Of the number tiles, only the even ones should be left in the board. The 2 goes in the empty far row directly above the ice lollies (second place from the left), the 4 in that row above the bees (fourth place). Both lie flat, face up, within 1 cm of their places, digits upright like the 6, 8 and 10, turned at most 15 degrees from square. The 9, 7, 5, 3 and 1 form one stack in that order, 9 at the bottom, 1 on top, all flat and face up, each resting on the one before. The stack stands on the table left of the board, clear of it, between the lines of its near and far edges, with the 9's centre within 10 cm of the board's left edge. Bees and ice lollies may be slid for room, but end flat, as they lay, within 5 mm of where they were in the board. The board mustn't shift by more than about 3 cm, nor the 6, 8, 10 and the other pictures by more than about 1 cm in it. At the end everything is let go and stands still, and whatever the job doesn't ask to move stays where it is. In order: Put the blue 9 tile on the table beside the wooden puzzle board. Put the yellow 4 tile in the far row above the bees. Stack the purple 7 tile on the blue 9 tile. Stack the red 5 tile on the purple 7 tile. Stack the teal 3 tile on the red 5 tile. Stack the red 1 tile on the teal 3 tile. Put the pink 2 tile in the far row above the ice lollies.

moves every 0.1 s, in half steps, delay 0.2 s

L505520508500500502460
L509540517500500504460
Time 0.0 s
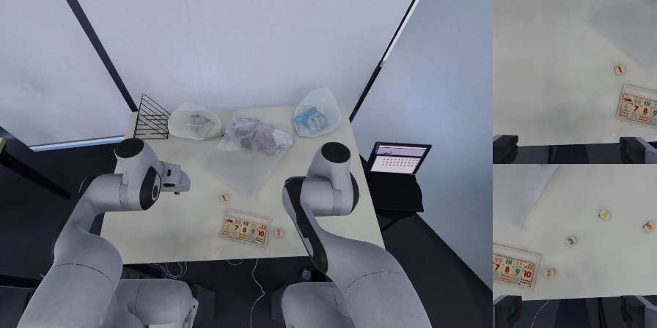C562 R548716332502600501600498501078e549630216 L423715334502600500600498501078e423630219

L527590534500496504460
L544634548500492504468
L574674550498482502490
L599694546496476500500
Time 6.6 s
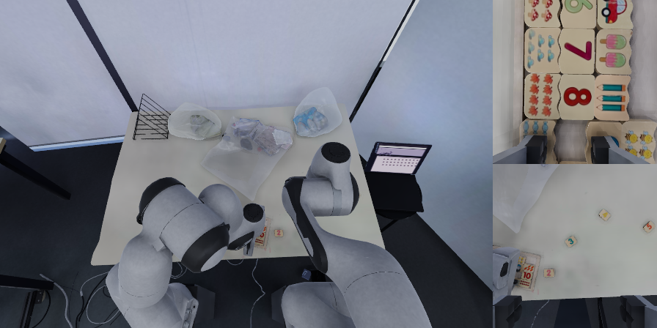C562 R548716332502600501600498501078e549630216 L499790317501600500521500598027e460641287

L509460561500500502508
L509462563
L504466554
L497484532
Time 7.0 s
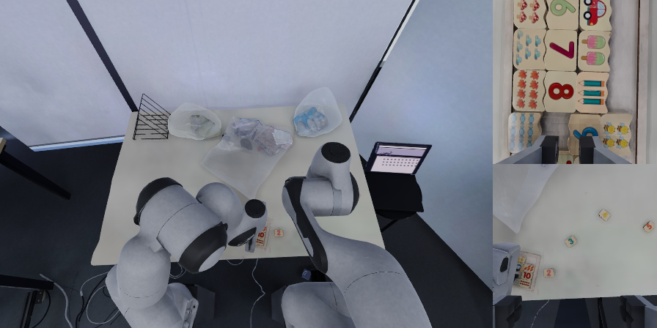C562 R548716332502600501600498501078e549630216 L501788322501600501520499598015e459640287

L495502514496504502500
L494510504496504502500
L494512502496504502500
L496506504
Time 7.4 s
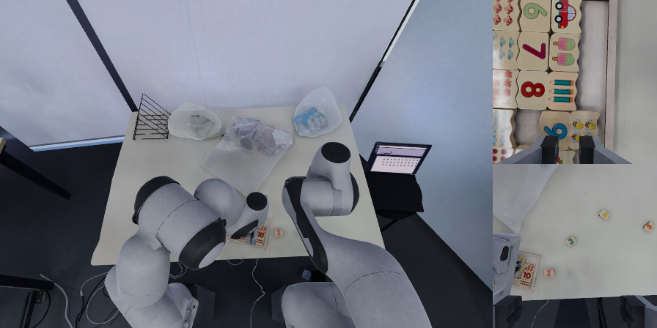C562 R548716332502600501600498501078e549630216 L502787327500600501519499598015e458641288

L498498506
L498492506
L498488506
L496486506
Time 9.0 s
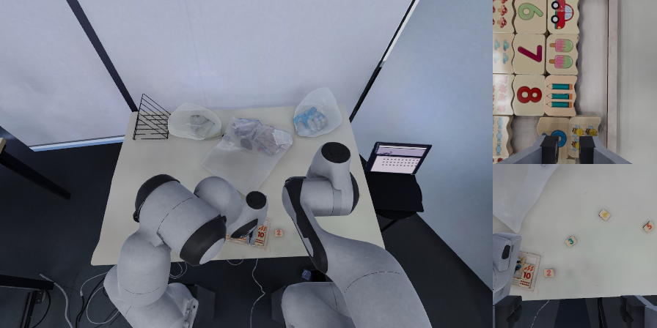C562 R548716332502600501600498501078e549630216 L501788327500600500521500598015e458641289

hold
L502508500
L502516500500502500500
L502520500
L502522500
L504522500
L504522502
L506520502
L506518502
L506518504
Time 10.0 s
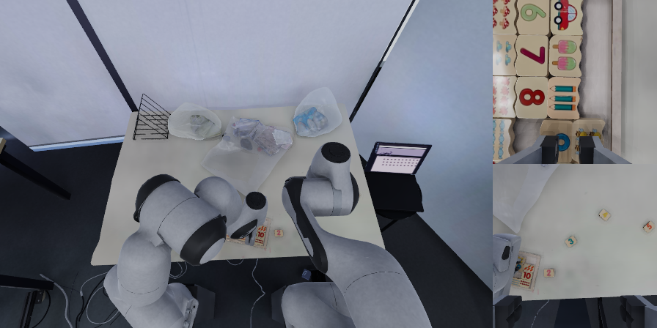C562 R548716332502600501600498501078e549630216 L500789326499600499521501598015e458642290

L506518504
L506516504
L508514507
L508510507
L506504506
L502504502
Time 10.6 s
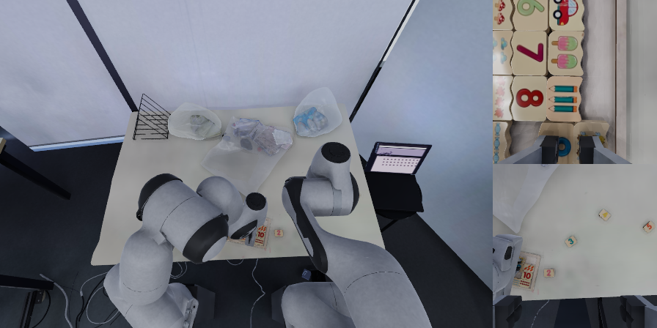C562 R548716332502600501600498501078e549630216 L501791326500600499522501598015e459643291

L500504502
hold
hold
L496504498
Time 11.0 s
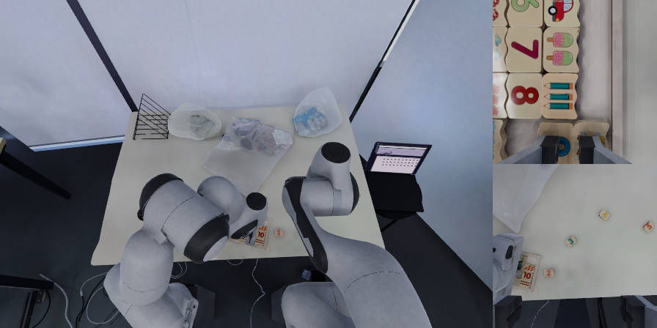C562 R548716332502600501600498501078e549630216 L501791327500600500522500598015e459643291

L494506496
L494508496500500500522
L492508495500500500522
L492508493500498500513
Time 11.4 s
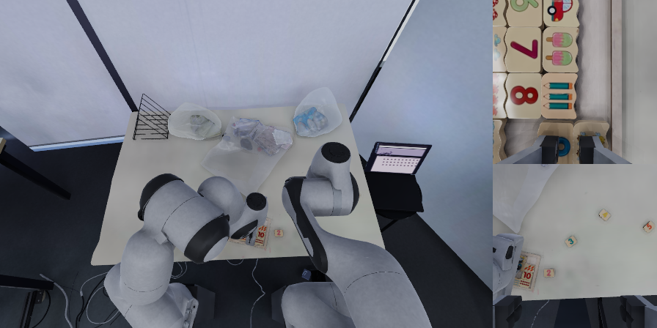C562 R548716332502600501600498501078e549630216 L501791327500600500522500597020e460643291

L492506493
L492508493
L492508493
L492496493
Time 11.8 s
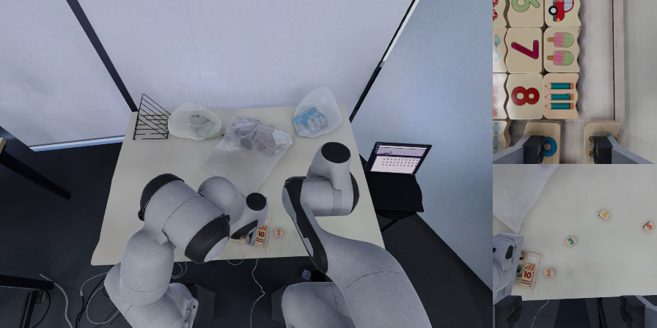C562 R548716332502600501600498501078e549630216 L501791327501600501523499597037e460643291

L492484493
L492472493
L492460493
L489456481
L488454469
L487456459
L488458453
L489472459498498502493
L490486469498496502493
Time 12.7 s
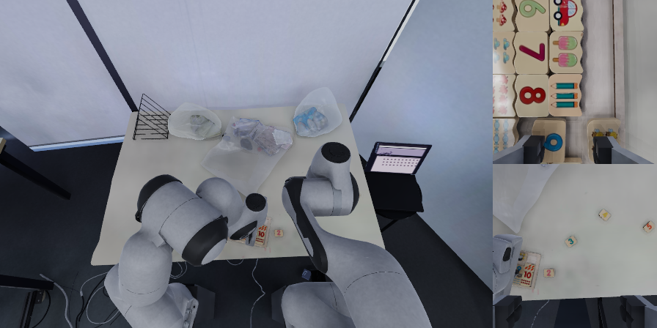C562 R548716332502600501600498501078e549630216 L501789326501600501523499597037e459642289

L492494477
L493496483
L495496488
L495494490
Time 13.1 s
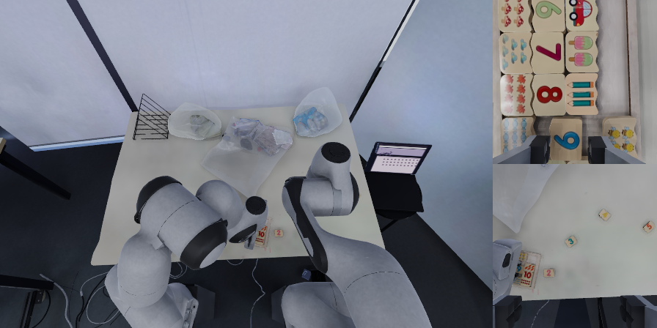C562 R548716332502600501600498501078e549630216 L500789323500600500524500597029e459641288

L497492492
L497490492
L497488492
L497488492
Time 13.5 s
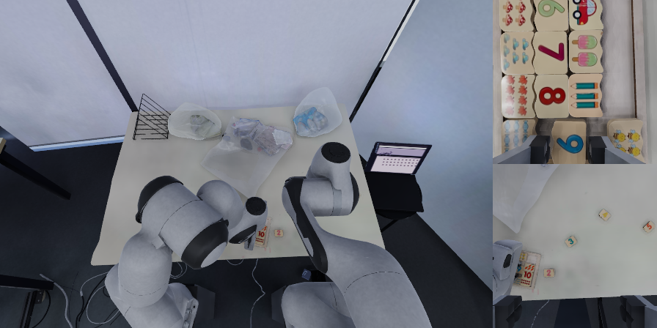C562 R548716332502600501600498501078e549630216 L500790322500600500524500597029e459641288

L496488494
L496488494
L496488496
L498488496
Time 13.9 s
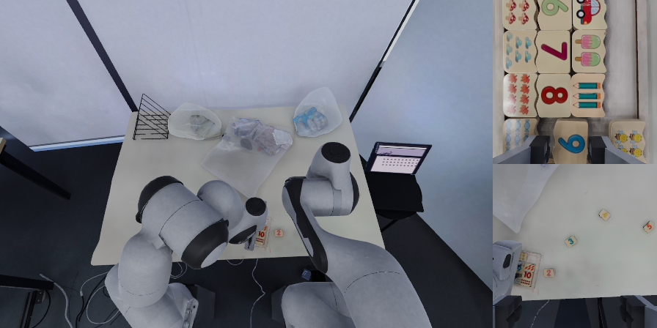C562 R548716332502600501600498501078e549630216 L500790322500600500522500598029e459641288

L498488498
L498492498
L500496498
hold
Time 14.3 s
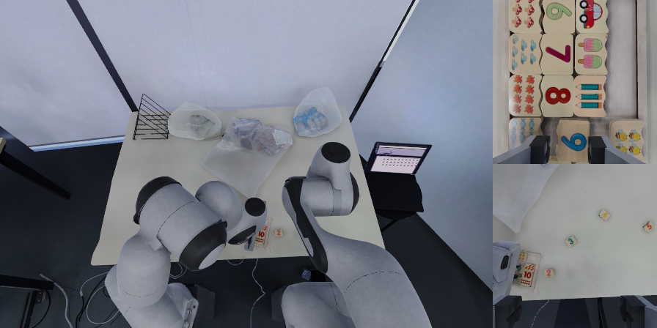C562 R548716332502600501600498501078e549630216 L500788322500600500522500598029e459640287

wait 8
L504508504
L507514511498496500500
L507516511
L507520511
L505518508
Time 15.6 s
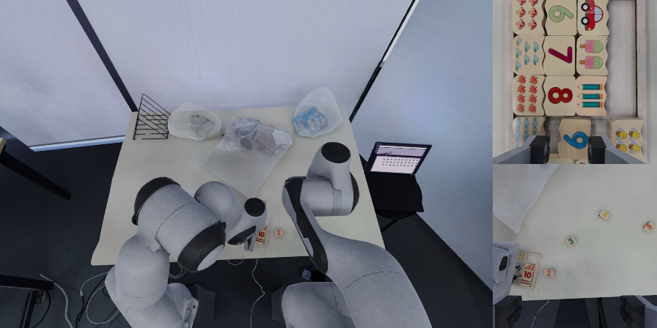C562 R548716332502600501600498501078e549630216 L500788321500600500522500598029e458640287

L505516508
L505512508
L505510510
L505510510
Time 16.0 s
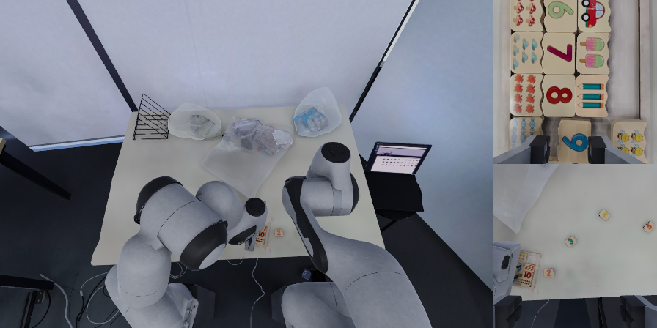C562 R548716332502600501600498501078e549630216 L500789321500600500521500598029e459641288

L505510508
L503508508
L502508506
L502504504
hold
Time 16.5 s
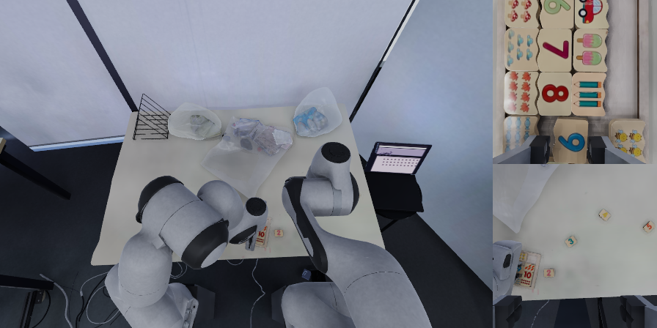C562 R548716332502600501600498501078e549630216 L500790322500600500521500598029e460642288

hold
hold
hold
hold
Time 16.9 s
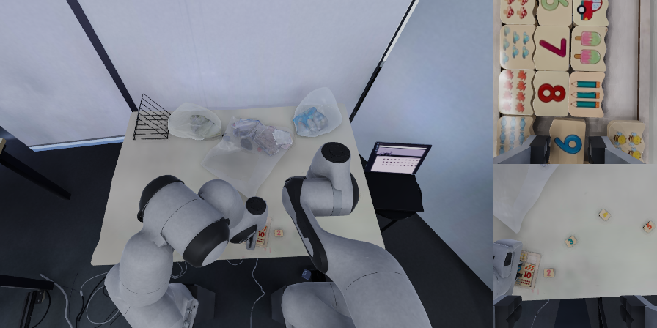C562 R548716332502600501600498501078e549630216 L501791323500600499520501598029e460642289

L498502500
L498508500
L498510500
L498512500
L498510502
L500508502
L500506504
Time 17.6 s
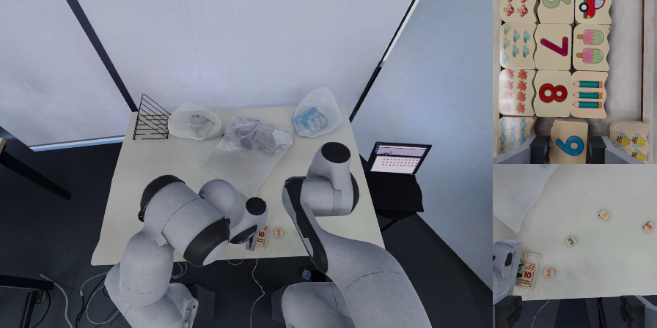C562 R548716332502600501600498501078e549630216 L501791322500600499520501598029e460643289

L500504504
L500504504
L500502504
hold
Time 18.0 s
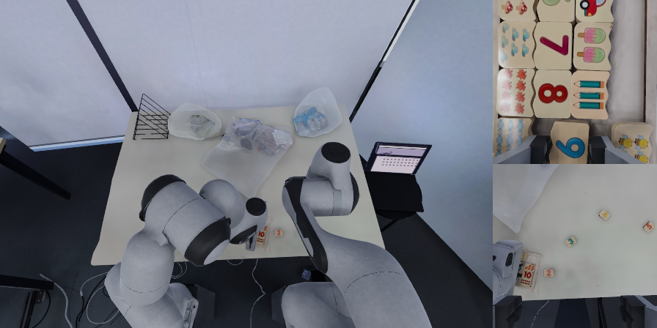C562 R548716332502600501600498501078e549630216 L501792322500600499520501598029e460643290

hold
hold
hold
L498500500502502502492
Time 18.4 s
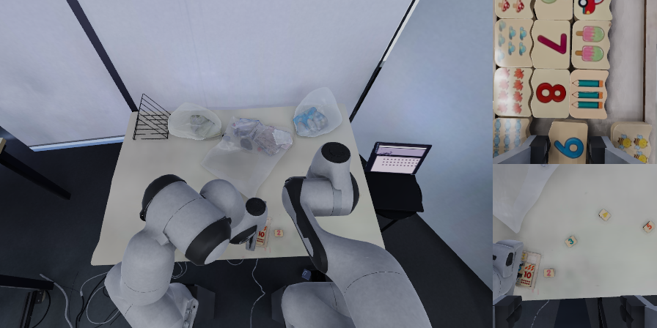C562 R548716332502600501600498501078e549630216 L501792322500600499520501598029e461643290

L500500500502500500492
hold
L502500496
L500500496
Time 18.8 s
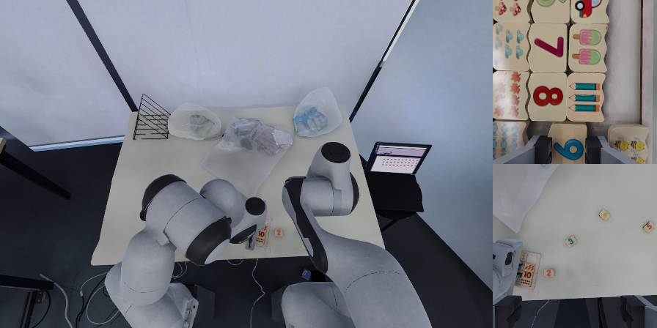C562 R548716332502600501600498501078e549630216 L500792323500600500520500598024e461643290

R506512506498488502473 L497488492
R509524513496476504473 L491476487
R524554532496446504488 L489462487
R534582549498422504510 L489448489
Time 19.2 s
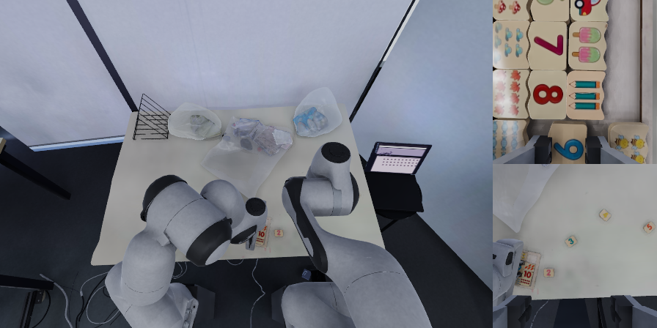C562 R549716332502600501600498503052e549630217 L501792323500600500521500598024e461643290

R545612566498396502500 L474440494
R550632574496380500500 L456438499
R552644580496370498500 L411444507
R554646584496366498500 L374450518
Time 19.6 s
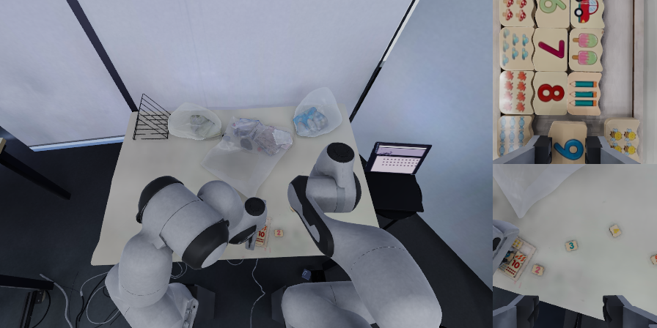C562 R554725338500600502591500541051e552627228 L500789323501600501521498598024e459641288

R557644589496364496500 L335460527
R557636591496370494500 L315470532496500502500
R544606576496402496500e476520673 L362474517
R540602573496406496500 L379488513
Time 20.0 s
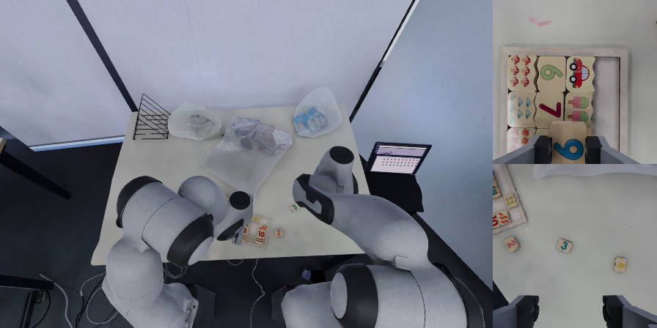C562 R561745347498600502547499588051e554624252 L484785328500600501520499598024e450637288

R532580559498428496500 L432488501
R535586563500420498500 L425500504
R528570550500436498500 L446498502
R535584559500420498500 L448510504
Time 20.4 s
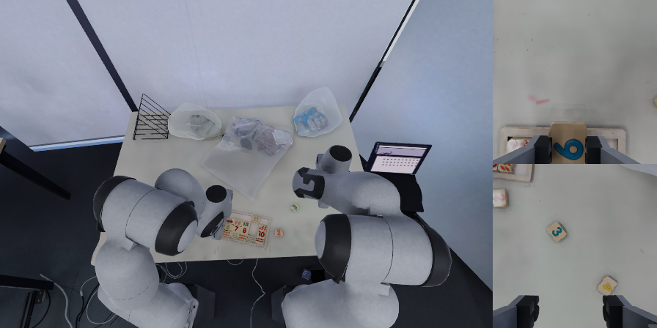C562 R566758356499600500502500600051e552627273 L466785331500600499519501598024e442635290

R530570549500436498500 L466510499
R537592561500418500500 L468522499
R541602563500410500500 L476530498
R545610570500402500500 L482538499
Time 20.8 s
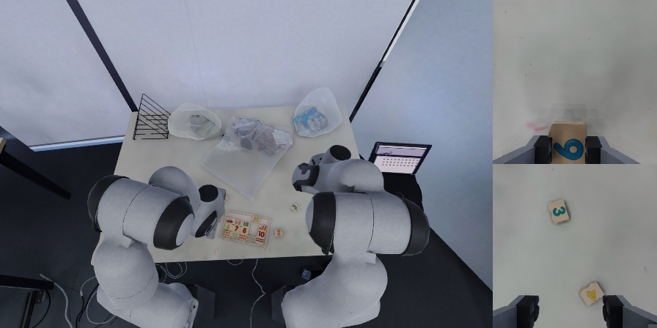C562 R571767362500600500467500594051e550632286 L460786332500600500519500598024e440636291

R537596559500422500500 L488534499
R528578550500442500500 L494530500
R515560535500466500500 L498522504
R506550525502480500500 L500514504
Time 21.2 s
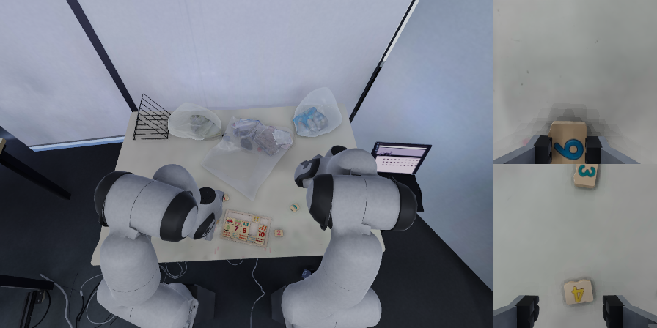C562 R576780368500600500430500572051e554640299 L458790332500600500519500598024e441638295

R503540518502490500500 L500508504
R503534512502494500500 L500504504
R503524510
R503516510
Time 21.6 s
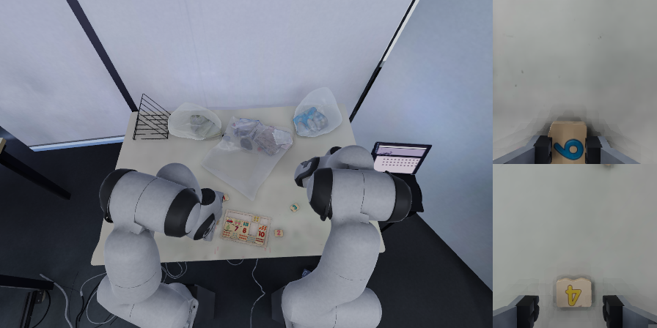C562 R577786371500600499423500564051e555645305 L457792332500600500519500598024e441640298

R503510508
R503508508
R504506506
R502506504
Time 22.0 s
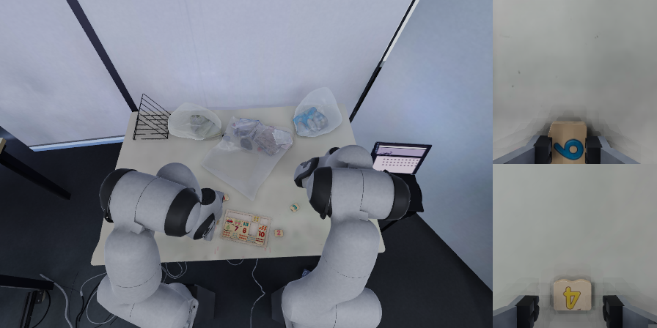C562 R577788372500600500423500563051e556646306 L458792332500600500521500598024e441640298

R502504502
hold
hold
hold
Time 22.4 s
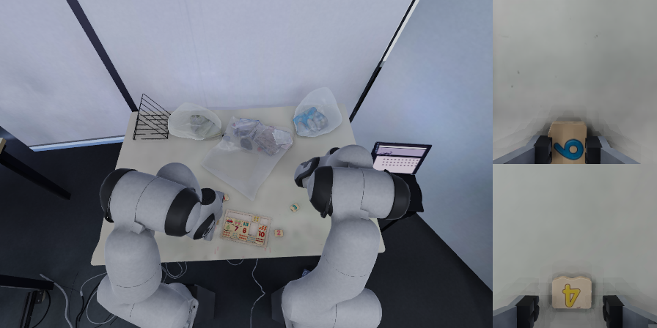C562 R578788372500600500422500563051e556647307 L458793332500600500521500598024e441640298

hold
hold
hold
hold
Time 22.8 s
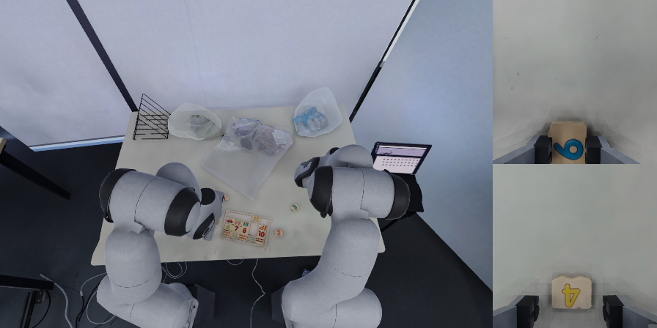C562 R578789372500600500422500563051e556647307 L457793332500600500521500598024e441640298

hold
L502500498500500500518
L502500498500500500518
L502500498500500500512
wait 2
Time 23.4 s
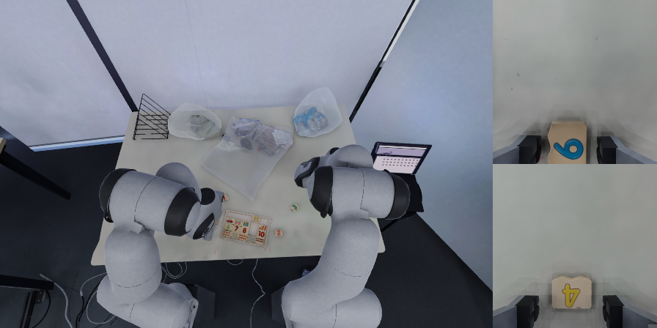C562 R578789372500600500422500563051e556647307 L457793332500600500521500598043e441640298

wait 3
R498506500 L500482494
R500514500500502500500 L499464490
R500522500 L497448490
R500528500 L495434490
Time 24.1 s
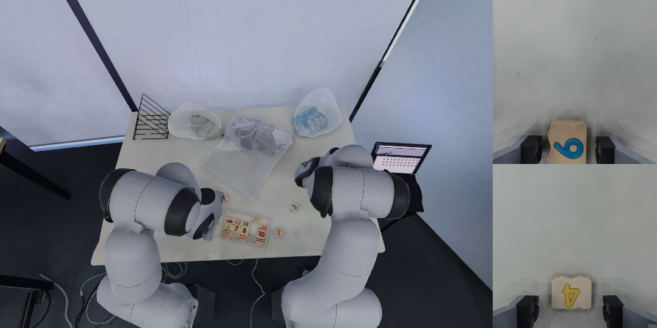C562 R578789372500600500422500563051e556647307 L457792332500600500521500598041e441640298

R500528500 L493402489
R502526502 L491374491
R502520504 L487380491
R504514504 L483394489
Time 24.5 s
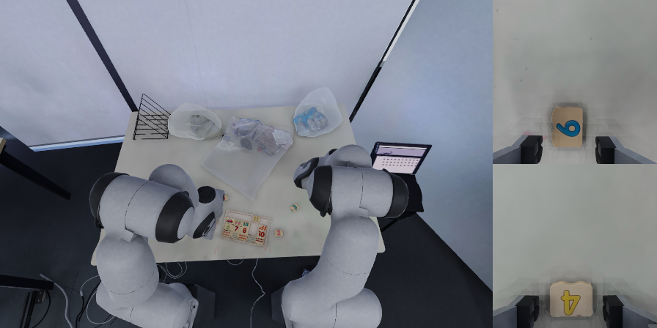C562 R577791372500600500423500563051e557648308 L459786332501600500521500598041e438636292

R504510504 L479428482
R504508504 L482458478
R502508504 L483478481
R502508504 L483488483
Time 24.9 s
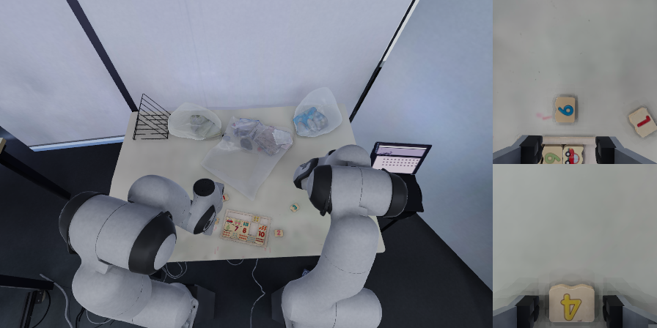C562 R577792372500600500423500564051e557649309 L459773333501600501520499598041e433629279

R502508504 L485490487
R502508504 L487488487
R502506502 L489488491
L492488493
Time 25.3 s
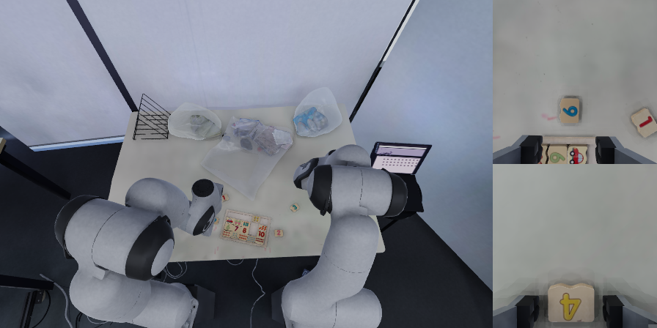C562 R578792372500600500423500564051e557649309 L458773332501600500520499598041e433628276

L496492496
L498496498
hold
hold
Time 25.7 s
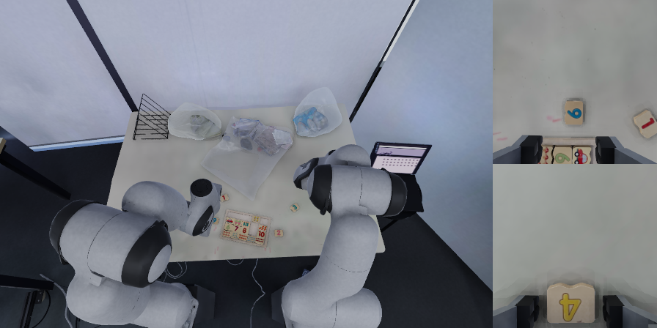C562 R578793372500600500423500564051e557650310 L457771331500600500521500598041e432627274

L502504502
L502504502
L502504502
L502504502
L502504502
L502504502
L502504502
R500500500500500500480 L502504502
R500500500500500500480 L502504502
R498500502500500500492 L502504502
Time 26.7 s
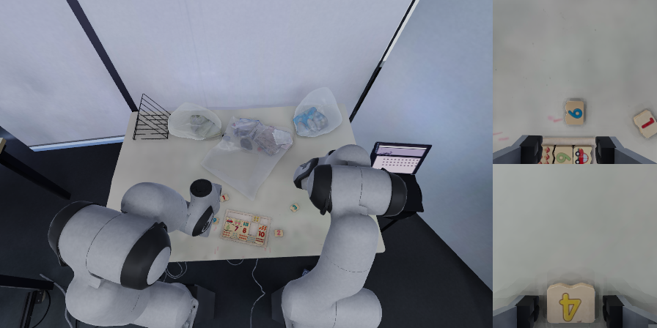C562 R578793372500600500423500564044e557650310 L457771331500600500521500598041e432627273

R496500500 L502502502
L502502502
L502500504
R498482494500500500507 L486500503
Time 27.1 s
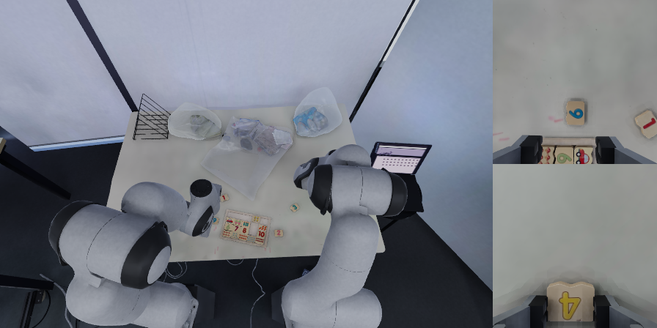C562 R578793372500600500423500564034e557650310 L457771331500600500521500598041e432627273

R497464488 L470500504
R483448483500498500500 L460500503
R468432475498494500500 L452500500
R431426456498488500500 L462500497
R400426440496482500500 L474500494
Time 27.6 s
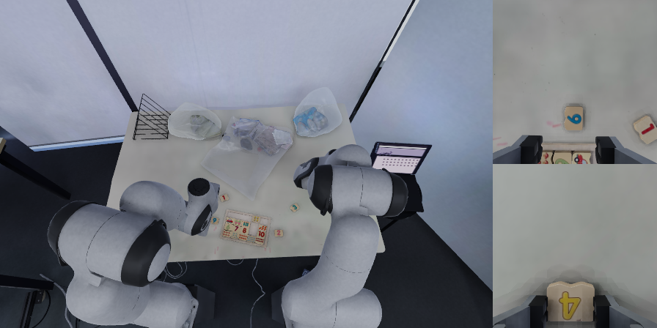C562 R577791373500600501423499563034e556649308 L454771332500600499520500598041e432627274

R370436422496476500500 L487498493
R351444410496474498500 L493498491
R343456405496474498500 L493498491
R343464405498474498500 L493498491
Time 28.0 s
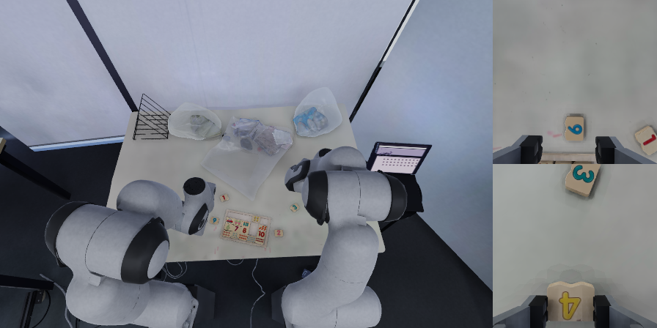C562 R563784369499600501416499555034e551643302 L451772332500600499520501598041e431627274

R347472408500472498500 L492496493
R351478410502472498500 L494494496
R352486412502472498500 L498494498
R354492414502474498500 L500494500
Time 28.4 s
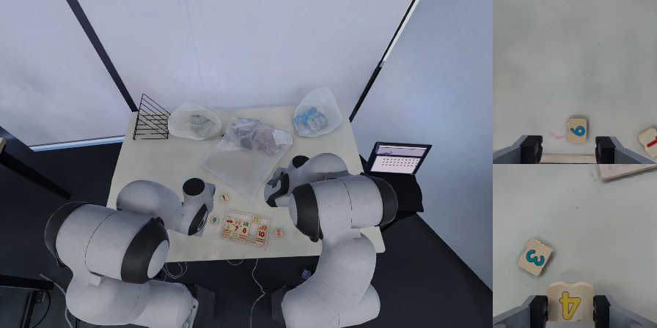C562 R538782358499600499409499541034e542638296 L451772331500600499520501598041e431627274

R368500421502476498500 L502494500
R381506430502478498500 L502494500
R416514447500484498500 L502496498
R445522462500490498500
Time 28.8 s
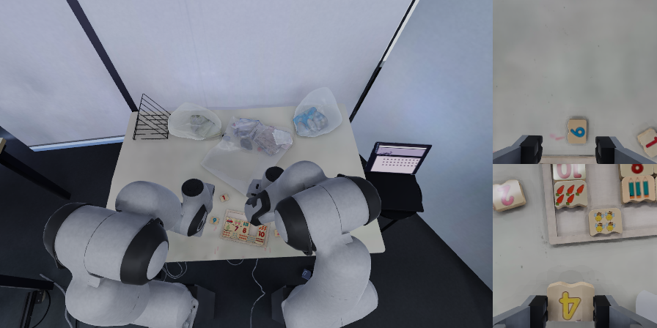C562 R514783347499600500404499527034e534637292 L450772331500600500520500598041e430627273

R478532476
R497536488
R502532494
R502526498
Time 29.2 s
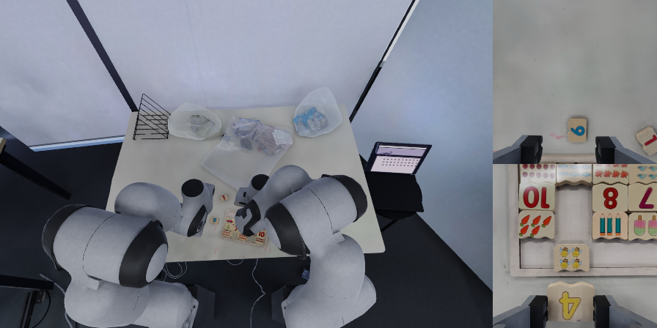C562 R505786342499600500402499520034e529638292 L450771331500600500521500598041e430626272

R502516500
R500508502
hold
hold
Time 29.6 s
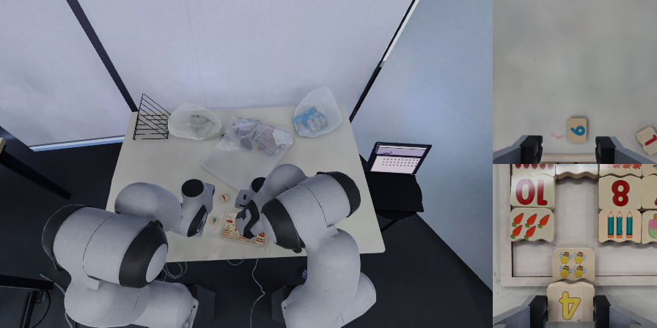C562 R505790341499600499402499520034e527641295 L450771331500600500521500598041e430626272

hold
hold
hold
R506502502502506498500
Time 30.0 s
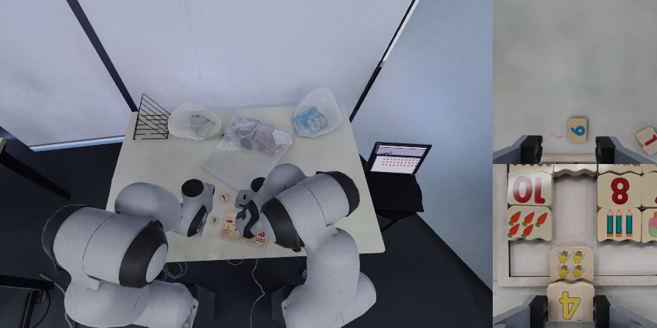C562 R505790341499600499402499520034e527641296 L450771331500600500521500598041e430626272

R506504506500510498500
R504506504500508498500
R502506504
R500506502
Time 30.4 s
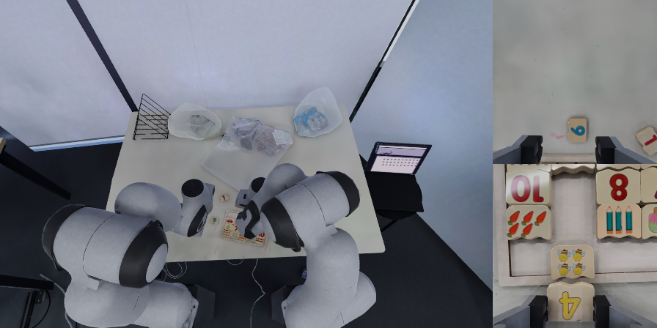C562 R505790342500600500403500523034e527641296 L450771331500600500521500598041e430626272

R500504500
hold
hold
hold
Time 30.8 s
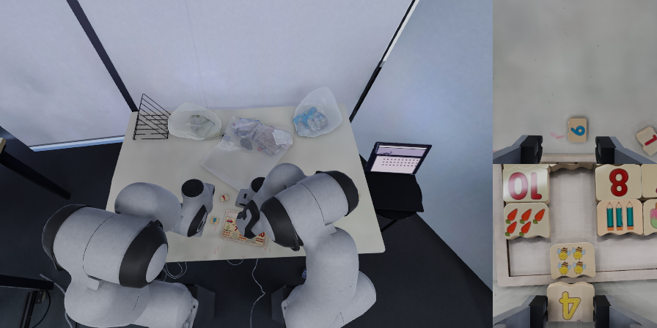C562 R505791342500600500403500525034e527642296 L450771331500600500521500598041e430626272

R499500490
R500500480
R498500472
R499498466
R501498466
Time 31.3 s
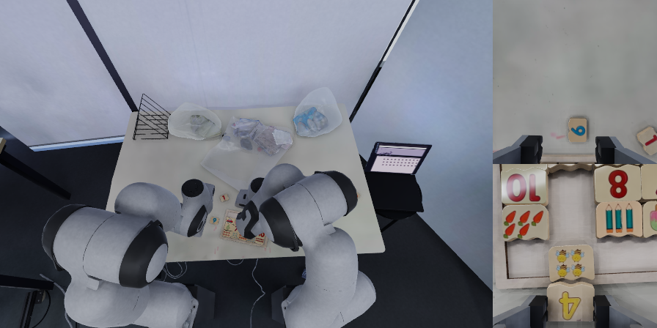C562 R505791341500600500403501524034e526642296 L450771331500600500521500598041e430626272

R502496470
R504494478
R506494480
R503496486
